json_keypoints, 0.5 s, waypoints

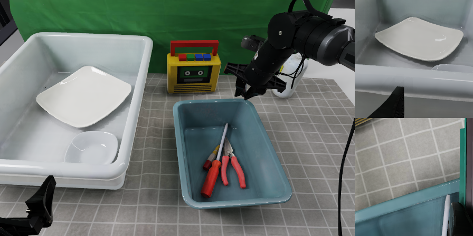R 458 -142 137, 30 10 -95, -25 -95 -18, 21. L 182 298 159, 97 1 -24, 2 -100 4, 100. Camera 18 42 516, 67 -2 -74, 0 -100 4
{"right": {"points": [422.1, -153.9, 251.2, 463.5, -122.5, 141.1, 453.1, -161.9, 133.7]}, "left": {"points": [65.5, 297.0, 187.9, 183.2, 238.4, 161.0, 180.7, 358.0, 156.1]}}

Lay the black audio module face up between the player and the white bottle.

{"right": {"points": [518.5, -193.8, 177.2, 560.5, -175.2, 65.9, 555.6, -194.3, 62.7]}}
